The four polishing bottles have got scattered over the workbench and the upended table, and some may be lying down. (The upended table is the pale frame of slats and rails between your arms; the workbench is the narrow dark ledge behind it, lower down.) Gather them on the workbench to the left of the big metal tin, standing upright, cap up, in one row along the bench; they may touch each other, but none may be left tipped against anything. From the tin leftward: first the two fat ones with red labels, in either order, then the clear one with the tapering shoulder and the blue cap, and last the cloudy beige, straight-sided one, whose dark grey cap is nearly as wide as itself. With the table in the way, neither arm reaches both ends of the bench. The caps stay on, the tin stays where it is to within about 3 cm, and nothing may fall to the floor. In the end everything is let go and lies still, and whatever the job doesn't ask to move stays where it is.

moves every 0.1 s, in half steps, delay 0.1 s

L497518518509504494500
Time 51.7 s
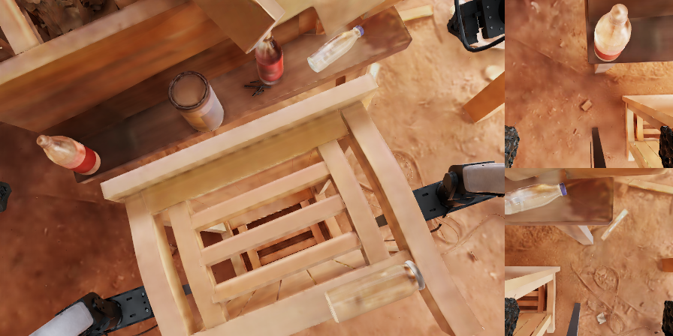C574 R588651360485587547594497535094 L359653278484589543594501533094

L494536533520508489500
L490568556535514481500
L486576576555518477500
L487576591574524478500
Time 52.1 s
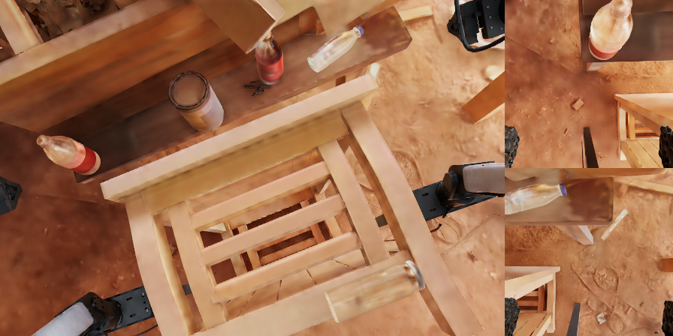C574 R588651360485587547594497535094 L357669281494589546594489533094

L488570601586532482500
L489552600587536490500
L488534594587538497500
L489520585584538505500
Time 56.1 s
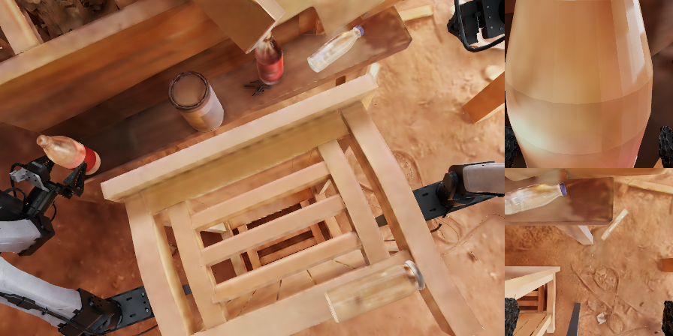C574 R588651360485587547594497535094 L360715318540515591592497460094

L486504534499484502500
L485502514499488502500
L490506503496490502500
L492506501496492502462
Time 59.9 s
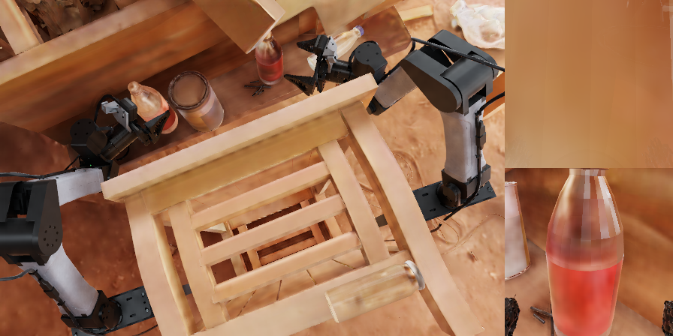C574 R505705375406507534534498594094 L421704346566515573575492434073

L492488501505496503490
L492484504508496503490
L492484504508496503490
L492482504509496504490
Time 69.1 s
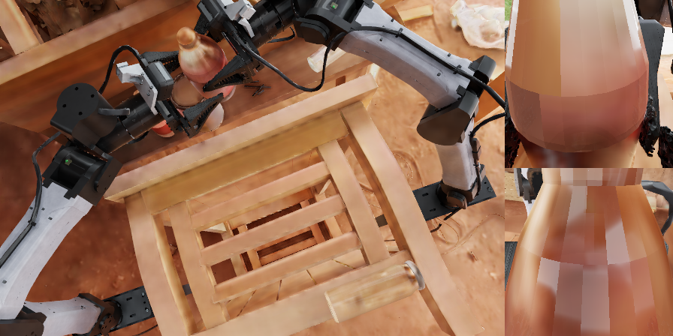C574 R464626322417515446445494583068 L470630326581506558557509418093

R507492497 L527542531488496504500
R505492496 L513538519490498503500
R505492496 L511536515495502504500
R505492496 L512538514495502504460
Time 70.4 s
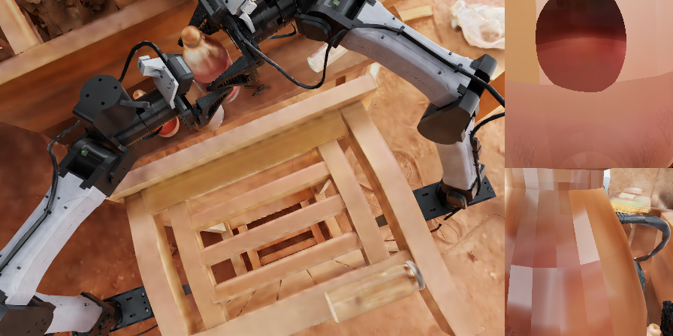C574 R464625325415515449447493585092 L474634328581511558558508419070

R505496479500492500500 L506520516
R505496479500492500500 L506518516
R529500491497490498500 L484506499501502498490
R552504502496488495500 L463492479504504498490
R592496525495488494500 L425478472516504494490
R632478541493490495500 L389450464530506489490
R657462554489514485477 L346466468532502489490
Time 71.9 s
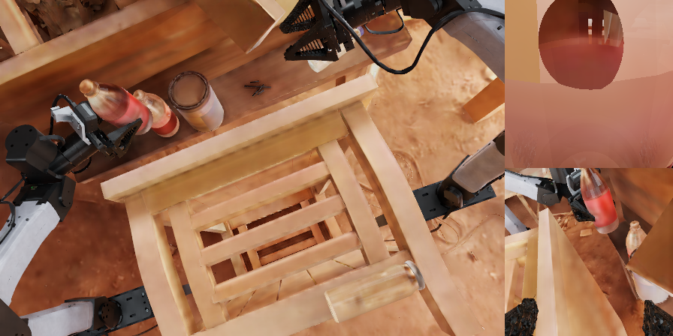C574 R502633337411542482501542591070 L417667325572510569569502428070

R573592549437580454500 L411634499508498503490
R566588559443582463500 L424638511508496503490
R560584568449584469500 L436636519509498504490
R556584573452588474500 L453600546518494505490
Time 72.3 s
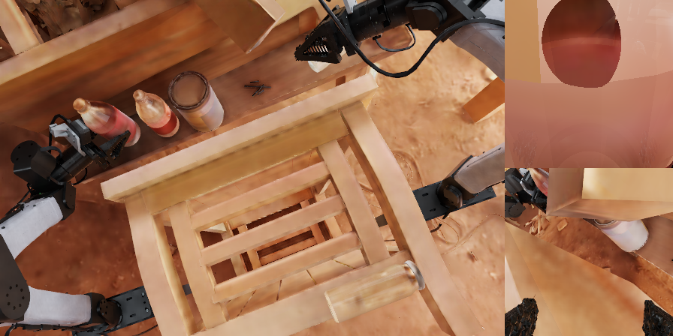C574 R510648345419558499542559569070 L401693329566514574575495434070

R553584578456590479500 L461566566524492507490
R553588581459594481500 L488530570529496508490
R555592582463596484500 L507510566530498506490
R555596585467598484500 L512512542524500504490
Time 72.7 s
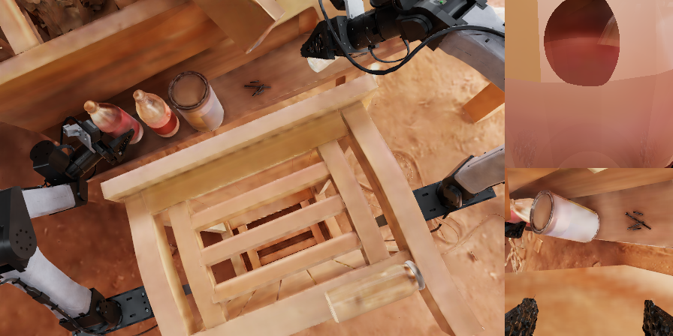C574 R516665354432571516572562531070 L397706338563512577578500437070

R556604588469602485500 L515524528516502501490
R556610591475604487500 L504518515510500502490
R555622592476606488500 L499506509509498501490
R557628589482608490500 L498494506509500501490
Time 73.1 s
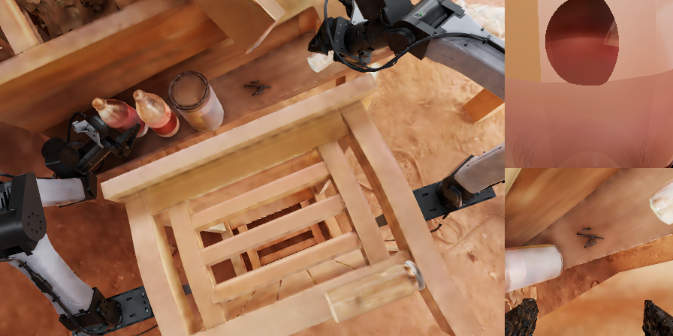C574 R523682364450580532582556487070 L399710341563510577577501436070

R555622585490608493500 L499492504509500501490
R554602572499600494500 L500496503506500502490
R551584560505594496500 L500500500506500502490
R546564547508578496500
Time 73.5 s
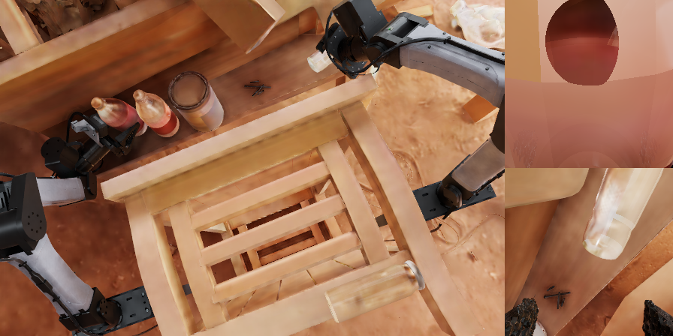C574 R529699373470585544572550452070 L399709341563509577577502437070

R539554535508566496500
R533548526506548495500
R529548518503534495500
R521530512502520497500 L502540487488502499490
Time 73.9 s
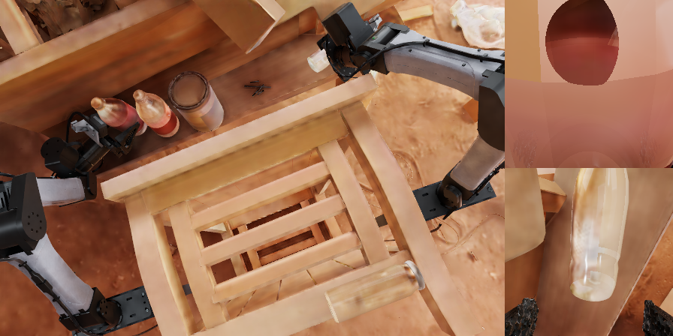C574 R532707379484583553556552435070 L399708342563508577577504437070

R512514511503510500500 L505580472470502494490
R511506508503508500500 L504574473472502495490
R514508505502506497500 L506560475475502494490
R519512501499506494500 L505540479482502497490
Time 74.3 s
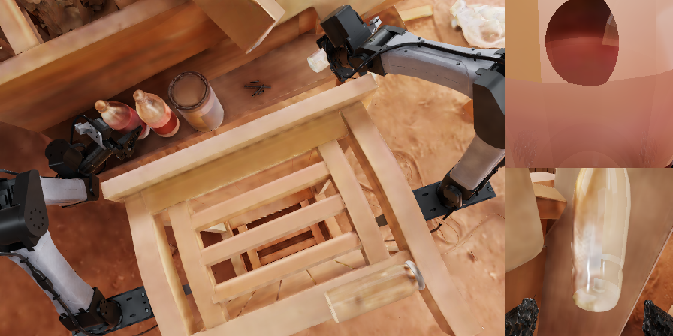C574 R531707380483582555554554435070 L399715340563512577577498437070

R520512499499506494500 L504528481487504498490
R521514498497508493500 L503528482487502498490
R521514498497508493500 L505526482488504499490
R521514498497506493500 L507526483488504499490
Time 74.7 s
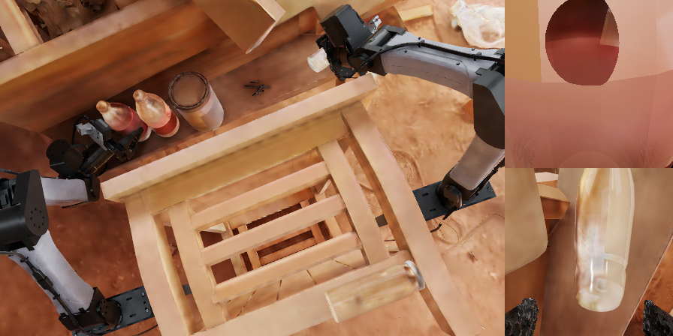C574 R531707380483582555554555436070 L399715340563512576577497437070

R521514498497506493500 L507526483488504499490
R521514498497506493500 L505524482490504498490
R521514498497508493500 L505524482490504498490
R521514498497508493500 L505524482491504499490
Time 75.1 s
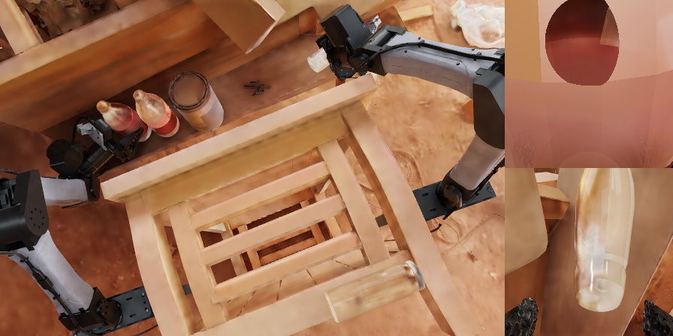C574 R531707380483582555553555436070 L399715340563513576577497437070

R521514498497506493500 L507524483491504499490
R521514498497506493500 L507522483491504499490
R521514498497506493500 L507522483491504499490
R521514498497508493500 L507522483491504499490
R521514498497508493500 L507522483491504499490
R521514498497506493500 L505522482491504499490
R519514497497506493500 L506522485491504499490
R519514497497506493500 L506518487491504499490
R519514497497506493500 L505514489493504500490
R519514497497506493500 L504512491496504499490
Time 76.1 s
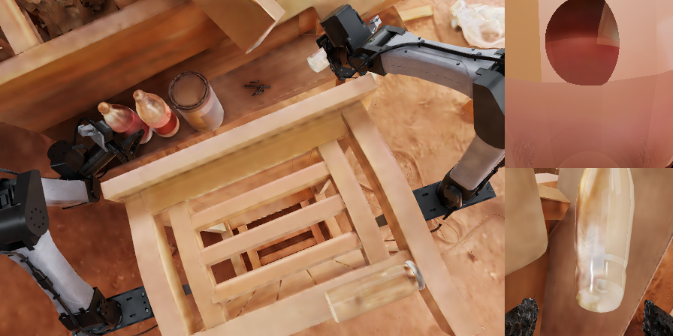C574 R531707380483582555553555436070 L399717339563514576577495437070

R519514497497506493500 L504510491
R517512497496506495500 L504508491
R514510498498504496500 L504508491
R510508497 L504508491
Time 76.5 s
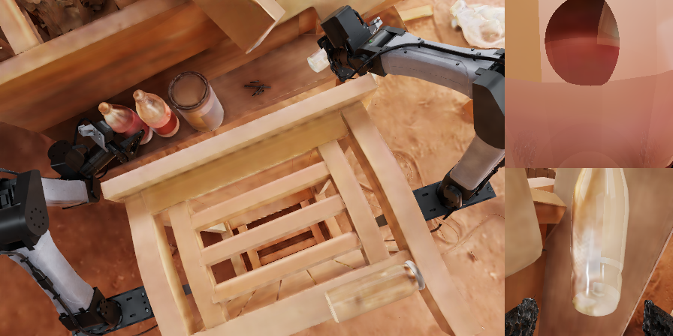C574 R532707380485582556553554435070 L399717339563515576577495437070

R508508496 L504508491
R505506496 L504508491
R505506496 L504508491
R505506496 L505506493
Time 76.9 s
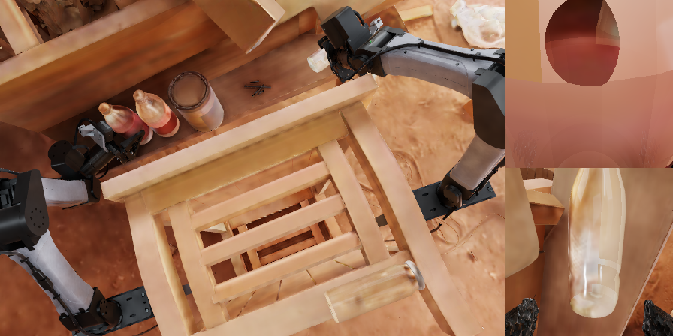C574 R532708380486582556553554435070 L400718339564515575577495436070

R507506497 L503504495
R504504498 L501502498
R504504498
R504504498
R504504498
R504504498
R504504498
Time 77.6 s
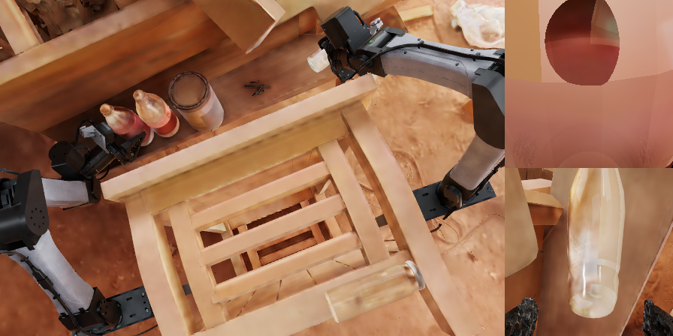C574 R532708380486582556553554434070 L400718338565515575576494435070

R504504498
R504504498
R504504498
R491514509500504500495 L498504503503496502490
R476524520502508501495 L497508508505494506490
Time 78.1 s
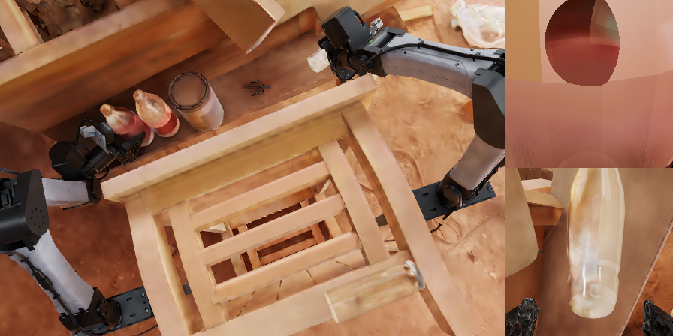C574 R533708380486582556553553434067 L400718338565515575576494435070

R468546536502508501500 L498514513509494509490
R459552552507508505500 L496516519511494508490
R458538561509502509500 L493518520510494507490
R462526561511498512500 L491524520507492505490
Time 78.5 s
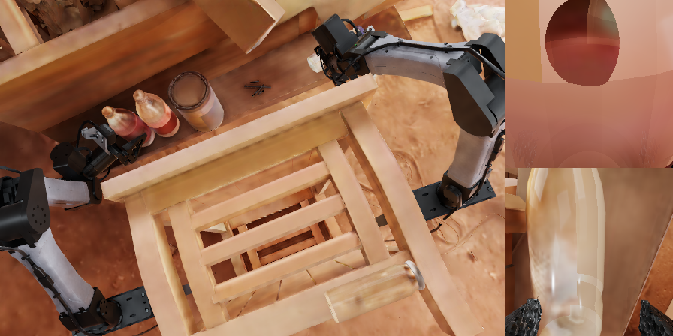C574 R530720384491583554552551431065 L400719338565513575575498434070

R476520542504496508500 L490526518500492503490
R484514526501496506500 L490526515496490502490
R494510508 L492534504487492498490
R500510500496496499500 L496540495480494493490
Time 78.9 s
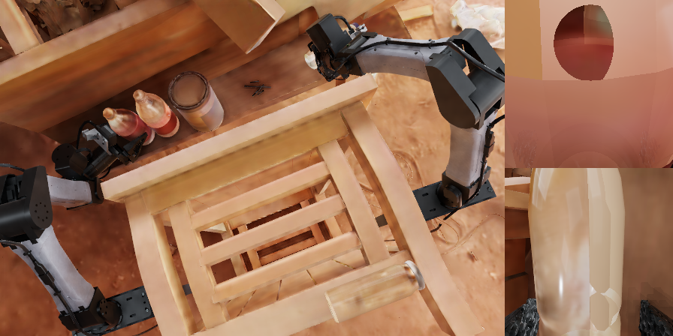C574 R528722388489582557550554432065 L401719338566511574575501434070

R501510498496496499468 L495540497480494493522
R501510498494496498468 L497540498479494495522
R505512493493496495482 L498540496481494496517
R506514492493496495484 L500532497483494496500
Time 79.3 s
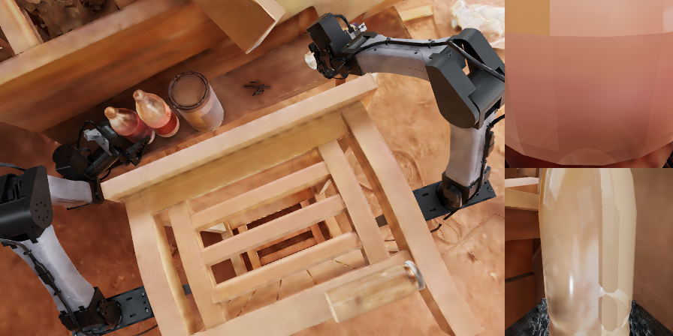C574 R527722389488580558549556433050 L401721338566512574575499434090

R505514493492496497484 L498528499485494497500
R506514492492496494484 L498528499485494497500
R522500476490496493490 L485520472482496495500
R536484459488496489490 L473512447479500495500
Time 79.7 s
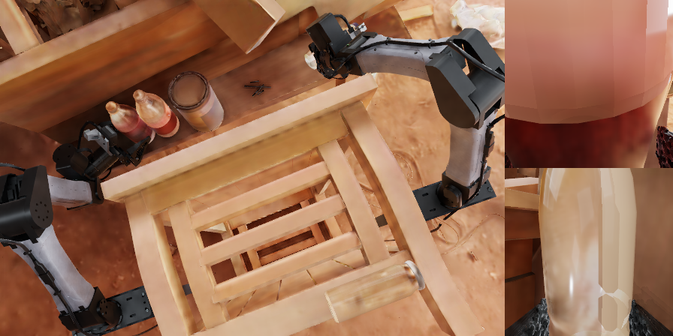C574 R527722389488580558549556433050 L401721338566513574575498434090

R551462445485500497490 L450500418482500495500
R566442434481502506490 L431474410492500497500
R572414426476506520490 L442444423500502497491
R563386427479508534490 L461430434500506497491
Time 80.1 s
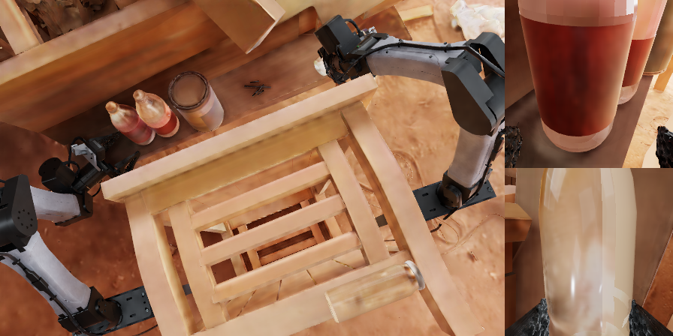C574 R537718381491585552548549428050 L390721324564516575577492436087

R548356421487490532490 L498400450498512496495
R534344409495472528490 L520376460495514497500
R510320412512452521490 L548344480496516499500
R496304419528438512490 L562330495494516501500
